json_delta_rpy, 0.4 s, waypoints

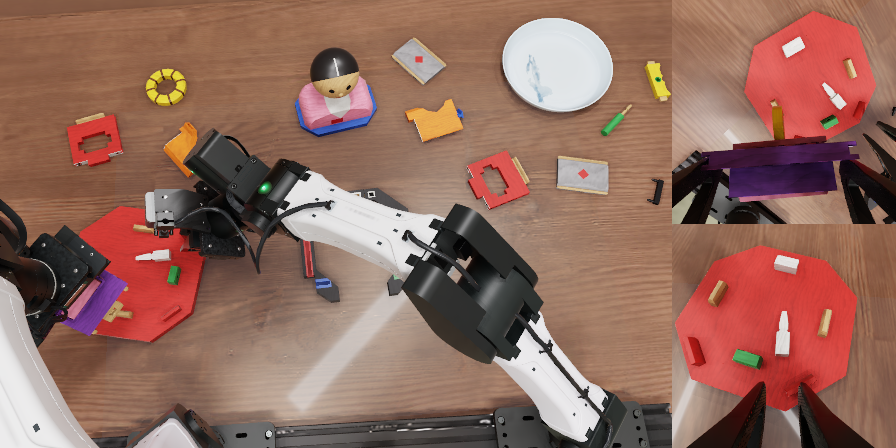R 289 264 74, -5 70 -71, 100 8 2, 23. L 197 376 179, 17 5 -98, 75 -65 10, 80. Camera 30 52 850, 33 0 -94, -6 -100 -2

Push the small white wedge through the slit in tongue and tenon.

{"right": {"position": {"x": -1.3, "y": 4.0, "z": -8.9}, "rotation": {"roll": -0.3, "pitch": 0.9, "yaw": 0.0}, "grip": 0.24}, "left": {"position": {"x": 5.3, "y": 13.9, "z": 31.1}, "rotation": {"roll": 8.1, "pitch": -3.6, "yaw": -6.1}, "grip": 0.43}}
